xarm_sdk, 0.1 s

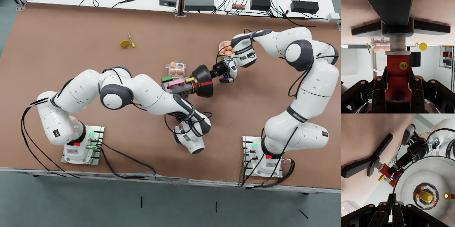R 353 -133 138, -58 81 -5, -49 -30 82, 5. L 243 -7 96, 90 34 -27, -35 94 1, 37. Camera -302 10 1276, 36 1 -93, 6 -100 1
right.set_servo_cartesian([352.6, -133.4, 137.6, 93.8, 34.8, -142.3])
right.set_gripper_position(44)
left.set_servo_cartesian([243.3, -6.8, 96.1, 177.6, 74.3, -162.0])
left.set_gripper_position(355)

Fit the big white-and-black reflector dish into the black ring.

right.set_servo_cartesian([351.6, -131.2, 138.5, 93.1, 34.8, -142.9])
right.set_gripper_position(0)
left.set_servo_cartesian([239.3, -3.6, 66.7, 176.1, 71.5, -163.0])
left.set_gripper_position(0)
